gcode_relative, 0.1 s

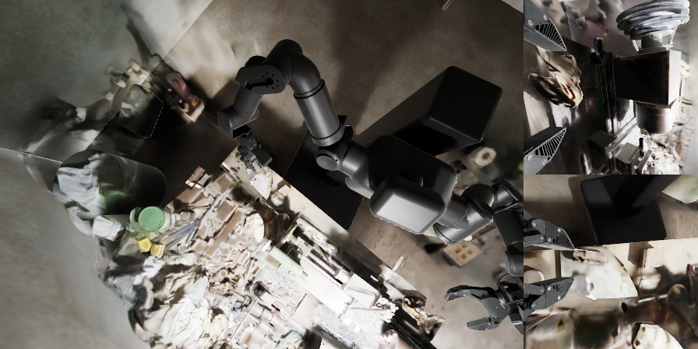R 111 -447 69, 10 29 -95, 96 -28 2, 45. L 262 445 232, 74 -30 -60, -37 -93 1, 108. Camera 278 -325 1176, -12 -6 -99, -49 87 1

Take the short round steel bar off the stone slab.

T1 G91 G1 X-3.6 Y3.6 Z1.0 A-0.2 B0.4 C-2.2 S44.2
